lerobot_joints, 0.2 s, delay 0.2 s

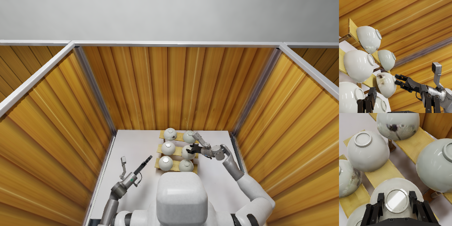R joints 34 45 -39 -104 47 51 15, 507 -96 221, 51 58 -64, 74 -67 -2, 41. L joints 32 32 -12 -121 -99 28 -14, 394 184 273, 79 -61 3, -25 -28 93, 71. Camera -94 50 1219, 69 0 -72, 1 -100 0
{"right_j1.pos": 34.1, "right_j2.pos": 45.4, "right_j3.pos": -38.8, "right_j4.pos": -103.7, "right_j5.pos": 47.0, "right_j6.pos": 51.3, "right_j7.pos": 15.2, "right_grip.pos": 56, "left_j1.pos": 32.4, "left_j2.pos": 32.5, "left_j3.pos": -12.4, "left_j4.pos": -121.2, "left_j5.pos": -99.3, "left_j6.pos": 27.9, "left_j7.pos": -14.2, "left_grip.pos": 99}

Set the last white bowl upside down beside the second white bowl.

{"right_j1.pos": 34.9, "right_j2.pos": 45.4, "right_j3.pos": -39.4, "right_j4.pos": -103.9, "right_j5.pos": 46.6, "right_j6.pos": 51.8, "right_j7.pos": 14.9, "right_grip.pos": 0, "left_j1.pos": 32.4, "left_j2.pos": 32.5, "left_j3.pos": -12.6, "left_j4.pos": -121.1, "left_j5.pos": -99.3, "left_j6.pos": 27.8, "left_j7.pos": -14.1, "left_grip.pos": 99}
